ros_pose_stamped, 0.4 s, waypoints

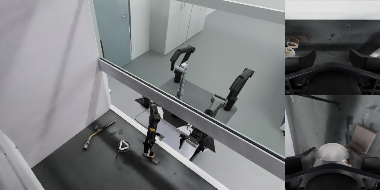R 443 105 91, 66 33 -68, -66 -18 -73, 66. L 307 312 153, 58 3 -81, -4 100 0, 83. Camera 889 480 1155, -53 -50 -69, -69 73 0
right_pose: {position: {x: 0.4432, y: 0.1053, z: 0.0910}, orientation: {x: -0.746, y: 0.532, z: -0.190, w: 0.354}}
right_gripper: {position: 0.0664}
left_pose: {position: {x: 0.3070, y: 0.3122, z: 0.1529}, orientation: {x: -0.020, y: 0.952, z: 0.007, w: 0.307}}
left_gripper: {position: 0.0830}

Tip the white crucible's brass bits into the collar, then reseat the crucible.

right_pose: {position: {x: 0.4398, y: 0.1158, z: 0.0963}, orientation: {x: -0.804, y: 0.434, z: -0.235, w: 0.332}}
right_gripper: {position: 0.0607}
left_pose: {position: {x: 0.3067, y: 0.3119, z: 0.1521}, orientation: {x: -0.021, y: 0.952, z: 0.004, w: 0.305}}
left_gripper: {position: 0.0832}
